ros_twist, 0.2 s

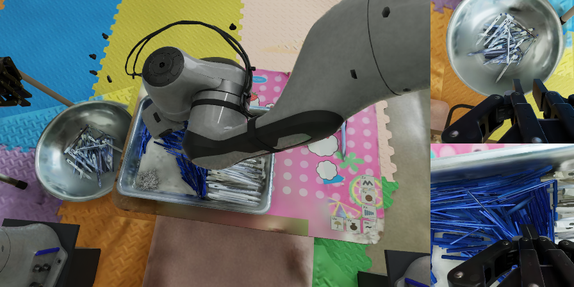R 339 95 311, 12 -4 -99, -22 -98 1, 4. L 366 535 401, 0 0 -100, 99 17 0, 21. Camera 51 -8 984, 36 7 -93, 8 -100 -5

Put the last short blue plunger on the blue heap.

right_twist: {linear: {x: -0.003, y: 0.001, z: 0.000}, angular: {x: 0.00, y: 0.00, z: 0.00}}
right_gripper: {position: 0.000}
left_twist: {linear: {x: 0.002, y: 0.000, z: 0.001}, angular: {x: 0.00, y: 0.00, z: 0.00}}
left_gripper: {position: 0.021}
